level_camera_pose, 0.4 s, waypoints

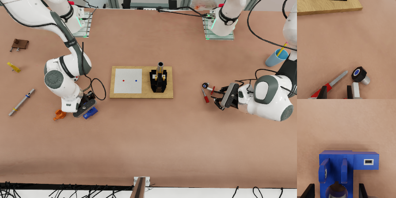R -351 892 263, 0 100 -1, -75 0 -66, 64. L 377 852 314, -42 76 50, 43 -31 85, 31. Camera 936, 0 95 32, 100 0 0
R412723316500600499425500434064 L594713328458576550543469585031

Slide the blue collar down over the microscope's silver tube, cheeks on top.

L593715322462568563575482564031
